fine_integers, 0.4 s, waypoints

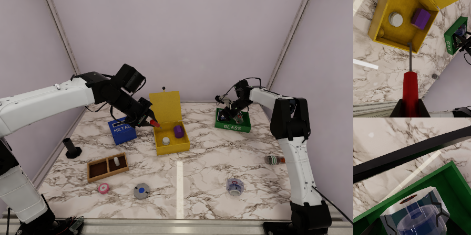R 567 -278 41, 33 38 -87, 75 -66 -1, 74. L 298 83 225, 25 -55 -80, 59 -56 58, 18. Camera -163 4 643, 76 -1 -65, 0 -100 2
56706,-27793,4058,-25926,-11603,-6907,7432,29823,8335,22510,23258,8980,521,1796

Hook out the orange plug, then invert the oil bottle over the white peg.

53108,-31253,10503,-26095,-12594,-6230,8412,29811,8354,22501,23266,8984,515,0
